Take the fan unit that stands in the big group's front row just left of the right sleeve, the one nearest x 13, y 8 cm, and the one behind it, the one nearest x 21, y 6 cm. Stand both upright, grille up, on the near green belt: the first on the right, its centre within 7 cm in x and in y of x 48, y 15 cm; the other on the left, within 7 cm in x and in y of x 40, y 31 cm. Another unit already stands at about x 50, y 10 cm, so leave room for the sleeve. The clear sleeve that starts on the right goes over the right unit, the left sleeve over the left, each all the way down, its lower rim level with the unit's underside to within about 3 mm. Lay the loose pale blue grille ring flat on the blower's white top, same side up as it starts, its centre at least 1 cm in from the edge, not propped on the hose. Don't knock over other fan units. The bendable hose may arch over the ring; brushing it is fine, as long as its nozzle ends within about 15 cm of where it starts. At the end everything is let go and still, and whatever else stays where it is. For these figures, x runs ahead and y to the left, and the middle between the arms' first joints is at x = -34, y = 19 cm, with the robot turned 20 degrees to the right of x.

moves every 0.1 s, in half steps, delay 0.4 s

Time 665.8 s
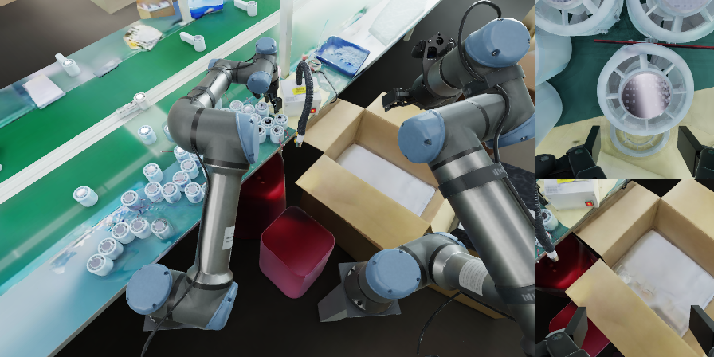C559 R584640390498590544600500506087 L500736483507600505447500585069

L501504503
L499506502
L499504502
L499504502
L500506500
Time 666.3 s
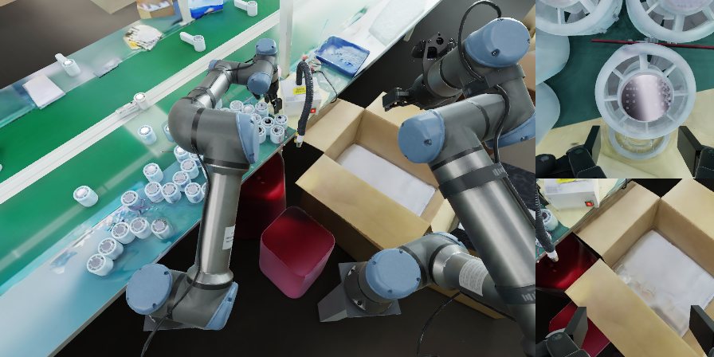C559 R584640390498590544600500506087 L500737483507600504447500585069

L500506500
L500506500
L500506500
L500506500
L500506500
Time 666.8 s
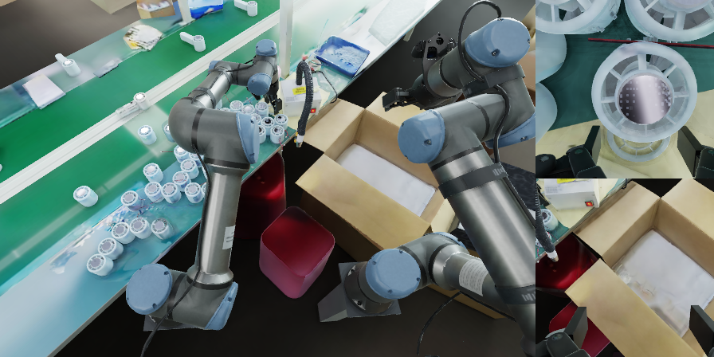C559 R584640390498590544600500506087 L500738484507600505447500585069

L500506500
L500506500
L500506500
L501506498
L501506498
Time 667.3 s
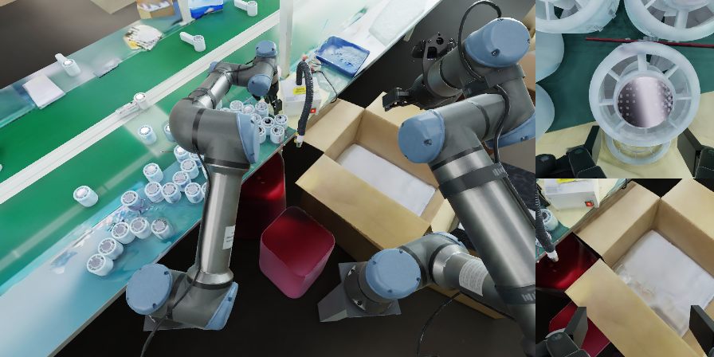C559 R584640390498590544600500506087 L500739484507600505447500585069

L500506500
L500506500
L500506500
L500500500
hold
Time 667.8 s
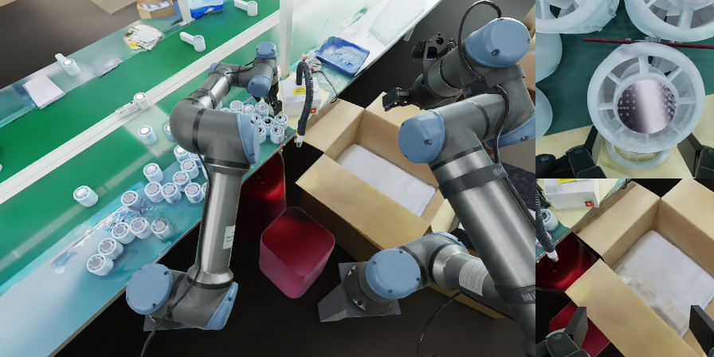C559 R584640390498590544600500506087 L500740484507600505447500585069

L500498500
hold
L500496500500500500476
L500492500500500500476
L500492500500500500477
L502496496500500500486
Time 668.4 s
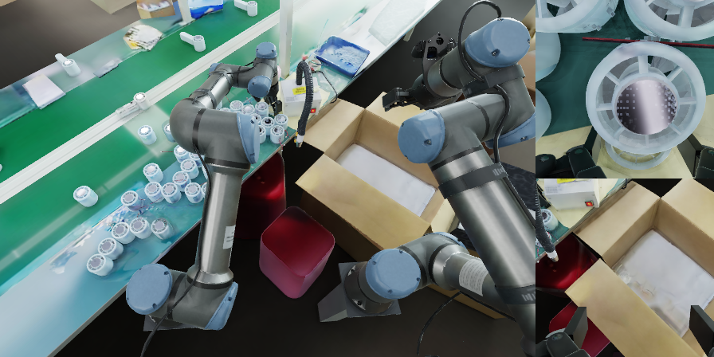C559 R584640390498590544600500506087 L500741484507600505447500585069

L503482499500500500486
L505464498500500500486
L504432500
L504408500
L504390500503504499490
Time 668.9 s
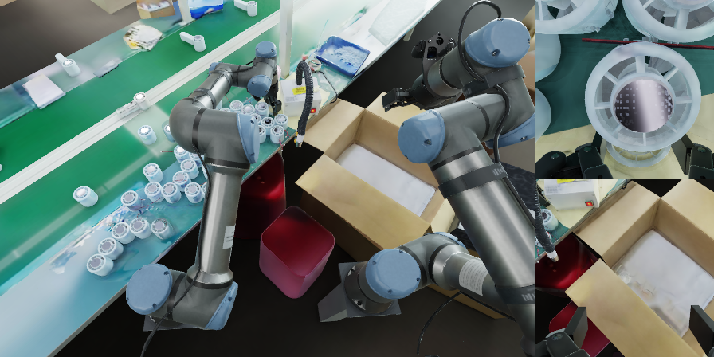C559 R584640390498590544600500506087 L500740484507600505447500585059

L506384496503506497490
L508390492504512495490
L508402486505516493490
L506440492504512495490
L502470496
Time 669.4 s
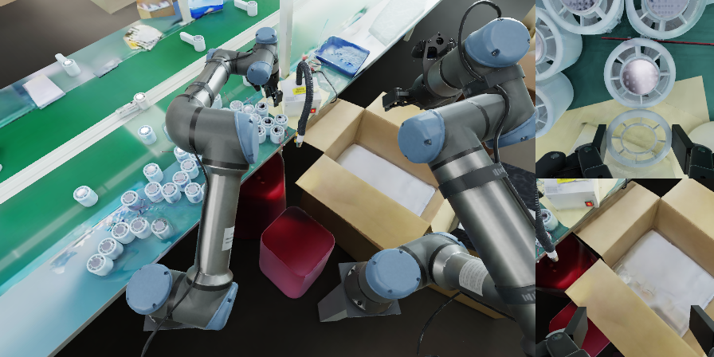C559 R584640390498590544600500506087 L501721483508600504448500586059

L500496500
L500496500
L500496500
hold
hold
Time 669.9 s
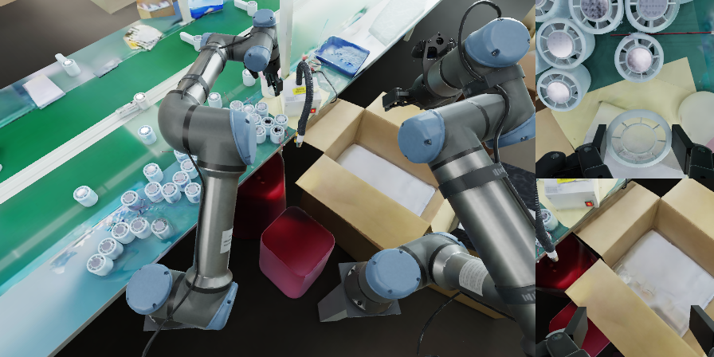C559 R584640390498590544600500506087 L502709482511599506454500589059

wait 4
L533504503501504498490
L598510505502512494490
L627516504501516494490
L583516499500510496490
L525510498
L501506498
hold
hold
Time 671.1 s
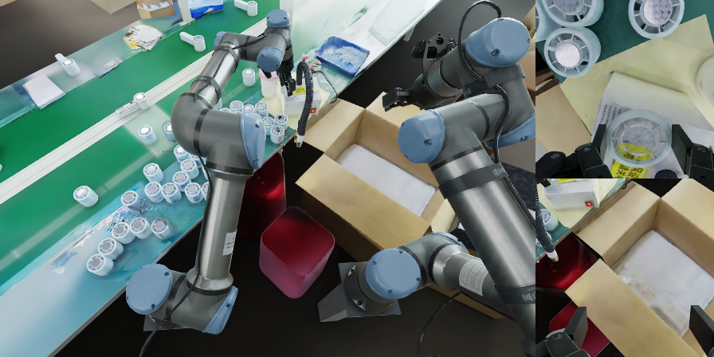C559 R584640390498590544600500506087 L519710482514599506461500592059

hold
L500504500
L500506500
L500508500
L500506500
L500508500
L500510500
L500510500
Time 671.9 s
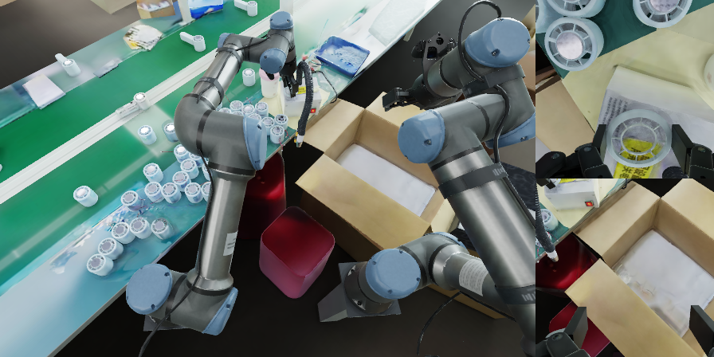C559 R584640390498590544600500506087 L519711482514599506460500592059

L500510500
L498512499
L498512499
L500512500
L500510500
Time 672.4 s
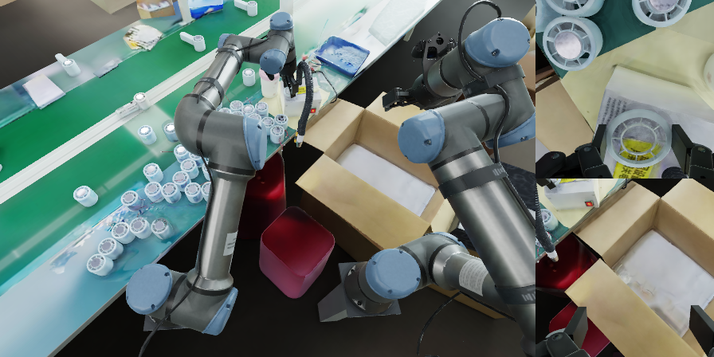C559 R584640390498590544600500506087 L519712482515599507460500592059

L500512500
L500510500
L501512498
L501512498
L501514498
